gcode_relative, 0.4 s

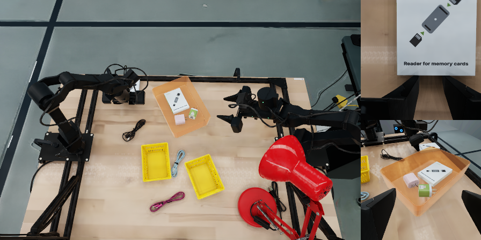R 139 -156 153, 31 86 -40, 94 -33 0, 79. L 239 270 14, 29 -2 -96, -1 -100 1, 27. Camera -336 7 1023, 43 1 -90, 2 -100 0

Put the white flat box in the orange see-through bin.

T1 G91 G1 X0.0 Y0.0 Z0.0 A0.0 B0.0 C0.0 S79.4
T2 G91 G1 X0.5 Y1.2 Z17.4 A-0.7 B2.0 C-0.1 S26.9
